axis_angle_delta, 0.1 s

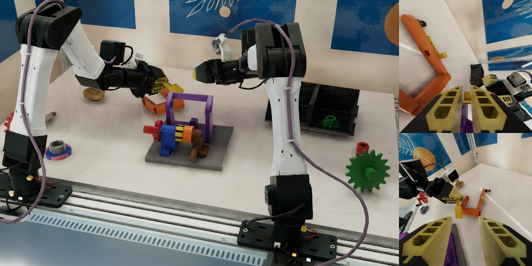R 473 16 131, 18 93 -33, 86 -31 -40, 44. L 475 125 98, 66 -68 -30, 4 -37 93, 11. Camera -816 -344 756, 82 23 -52, 27 -96 0

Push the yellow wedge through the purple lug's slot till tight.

right position: -0.3 0.2 -0.2; rotation: 0.14 0.34 0.93 0.9; gripper: 4.5
left position: 0.9 0.5 -0.1; rotation: -0.68 0.63 0.37 13.2; gripper: 0.0
